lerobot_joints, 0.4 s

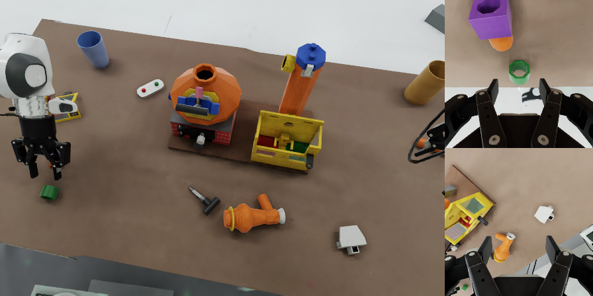R joints 3 -33 -1 -131 14 103 49, 399 -329 300, 7 24 -97, -74 -64 -22, 75. L joints -9 8 18 -125 3 90 9, 329 508 57, -68 -7 -73, 8 -100 2, 62. Camera 140 4 763, 45 8 -89, 19 -98 1
{"right_j1.pos": 3.3, "right_j2.pos": -32.9, "right_j3.pos": -1.4, "right_j4.pos": -131.0, "right_j5.pos": 13.7, "right_j6.pos": 102.7, "right_j7.pos": 48.9, "right_grip.pos": 85, "left_j1.pos": -9.0, "left_j2.pos": 7.8, "left_j3.pos": 18.3, "left_j4.pos": -125.1, "left_j5.pos": 3.1, "left_j6.pos": 90.1, "left_j7.pos": 8.7, "left_grip.pos": 71}

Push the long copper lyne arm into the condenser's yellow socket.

{"right_j1.pos": 3.3, "right_j2.pos": -32.9, "right_j3.pos": -1.4, "right_j4.pos": -131.0, "right_j5.pos": 13.7, "right_j6.pos": 102.7, "right_j7.pos": 48.9, "right_grip.pos": 86, "left_j1.pos": -9.4, "left_j2.pos": 9.5, "left_j3.pos": 18.0, "left_j4.pos": -124.4, "left_j5.pos": 3.6, "left_j6.pos": 89.5, "left_j7.pos": 7.8, "left_grip.pos": 71}
